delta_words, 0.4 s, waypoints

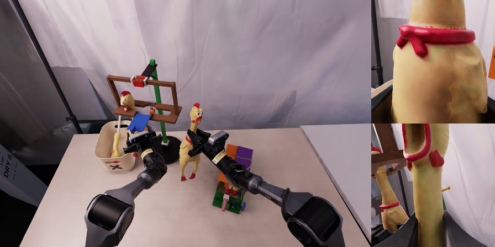R 18 551 496, -65 -19 73, 69 24 68, 20. L -219 631 566, -47 2 88, 88 2 47, 74. Camera 894, -1 71 70, 100 2 0

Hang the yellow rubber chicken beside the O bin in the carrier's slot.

R right 0 tipaway 0 close 20 L right 1 down 3 tipaway 0 close 37
